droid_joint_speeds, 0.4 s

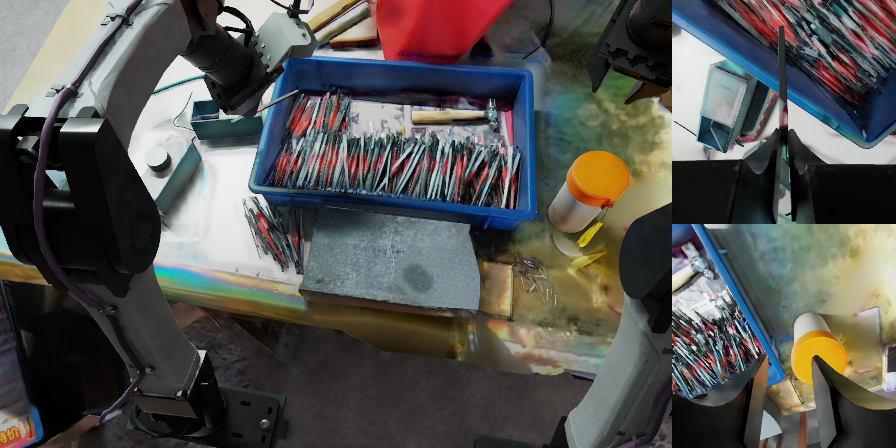R joints 1 123 135 -80 9 22, 451 -239 216, 38 -16 -91, -39 -92 0, 35. L joints 4 110 99 -60 16 58, 422 246 140, 32 -25 -91, -81 -57 -13, 6. Camera -6 -10 693, 42 15 -90, 18 -98 -8

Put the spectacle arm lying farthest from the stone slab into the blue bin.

[0.00, 0.00, 0.00, 0.00, 0.00, 0.00, 0.58, -0.42, 0.70, 0.99, -0.15, 0.13, 0.34, 1.00]
